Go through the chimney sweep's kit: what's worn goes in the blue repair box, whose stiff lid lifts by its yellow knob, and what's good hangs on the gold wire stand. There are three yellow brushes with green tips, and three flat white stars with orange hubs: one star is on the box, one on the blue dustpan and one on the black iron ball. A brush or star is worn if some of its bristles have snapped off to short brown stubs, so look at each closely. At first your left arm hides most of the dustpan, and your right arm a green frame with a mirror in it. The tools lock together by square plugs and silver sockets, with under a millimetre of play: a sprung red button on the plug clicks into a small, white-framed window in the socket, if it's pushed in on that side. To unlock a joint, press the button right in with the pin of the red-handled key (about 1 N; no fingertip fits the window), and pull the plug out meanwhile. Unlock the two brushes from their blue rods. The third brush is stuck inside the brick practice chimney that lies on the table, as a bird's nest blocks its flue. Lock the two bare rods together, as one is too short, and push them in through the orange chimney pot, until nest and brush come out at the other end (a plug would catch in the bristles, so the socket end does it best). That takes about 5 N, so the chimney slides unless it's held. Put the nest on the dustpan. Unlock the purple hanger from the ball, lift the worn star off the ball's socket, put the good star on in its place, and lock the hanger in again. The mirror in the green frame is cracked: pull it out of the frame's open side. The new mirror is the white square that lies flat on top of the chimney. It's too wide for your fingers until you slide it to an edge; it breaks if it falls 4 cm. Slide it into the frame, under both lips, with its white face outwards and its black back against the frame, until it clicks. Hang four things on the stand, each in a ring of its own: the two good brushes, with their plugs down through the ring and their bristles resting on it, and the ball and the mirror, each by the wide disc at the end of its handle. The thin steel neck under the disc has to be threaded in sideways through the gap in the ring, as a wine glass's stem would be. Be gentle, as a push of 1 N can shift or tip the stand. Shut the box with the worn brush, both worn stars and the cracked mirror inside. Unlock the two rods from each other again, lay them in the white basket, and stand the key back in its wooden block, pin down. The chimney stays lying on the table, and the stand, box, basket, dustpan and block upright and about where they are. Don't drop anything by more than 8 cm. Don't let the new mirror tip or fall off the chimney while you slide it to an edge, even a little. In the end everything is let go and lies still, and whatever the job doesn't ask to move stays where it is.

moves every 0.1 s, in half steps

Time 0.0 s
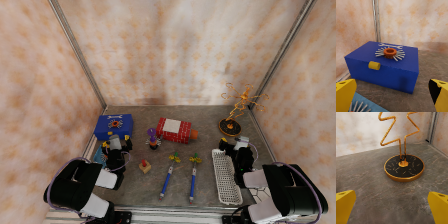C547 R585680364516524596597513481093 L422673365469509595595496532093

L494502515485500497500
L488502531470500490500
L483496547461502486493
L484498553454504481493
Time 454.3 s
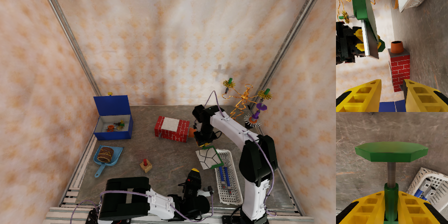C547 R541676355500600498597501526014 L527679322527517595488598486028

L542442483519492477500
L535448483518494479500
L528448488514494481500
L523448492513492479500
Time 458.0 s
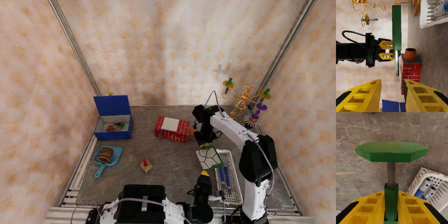C547 R541676355500600498597501526014 L536672317526502597499600499028

L517506542
L519506546
L517514537
L517520527
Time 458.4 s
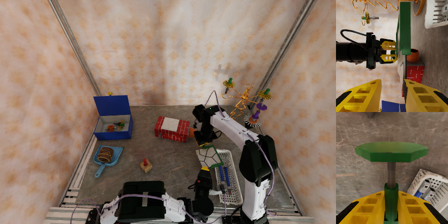C547 R541676356500600500597500525014 L537670322525501597501600499028

R498500493 L516522529
R497500490 L516524532
R498500489 L516526536
R498500489 L516528539
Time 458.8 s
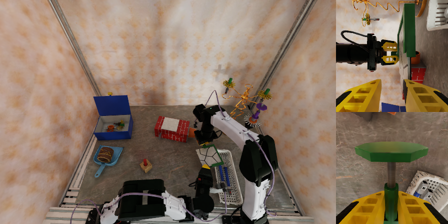C547 R542676357500600502597499525014 L538669324526501597502600499028

R497500488 L514532535
R498500486 L510540524500502507500
R496500485 L509544519500502510500
R498500486 L507544518500502510500
R498500486 L507544518500502510500
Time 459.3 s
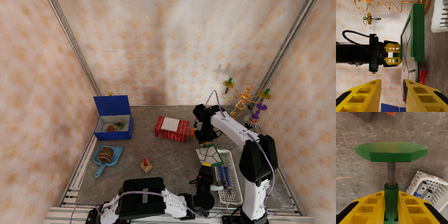C547 R542676357501600502597499525014 L539667325525500597504600499028

R498500486 L507544518500502510500
R498500486 L505544516500502510500
R496500485 L504542518499502512500
R496500485 L504542518499502512500
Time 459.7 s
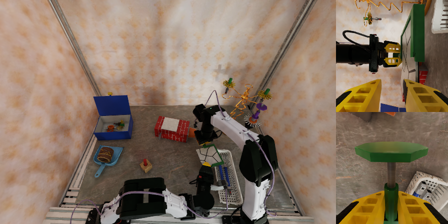C547 R542676357501600502597499525014 L539668325525500597505600499028

R496500485 L503528510499502512500
R496500485 L500514503499502512500
R496500485 L499504494499502512500
R497500488 L498494486499502512500
R497500488 L492496474499502512500
R496500492 L486500465499500509500
